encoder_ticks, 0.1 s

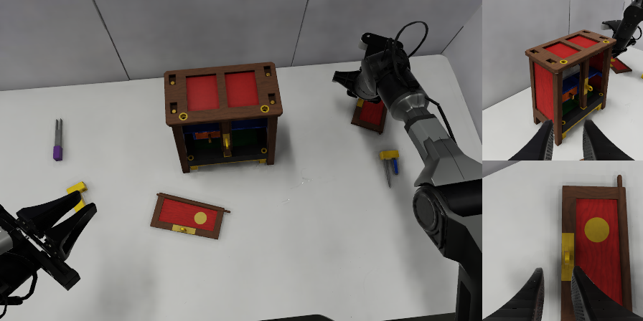R joints 6 144 -124 -17 56 36, 578 -309 62, 37 -19 -91, -43 -90 1, 20. L joints 17 63 -32 -88 55 112, 297 206 290, 71 -64 -31, -67 -74 0, 21. Camera 156 6 760, 37 -4 -93, -9 -100 1
2117,3690,641,1855,2682,2462,20,2244,2760,1679,1050,2679,3317,21

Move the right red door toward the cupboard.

2111,3690,637,1843,2687,2467,20,2244,2760,1679,1050,2679,3317,20
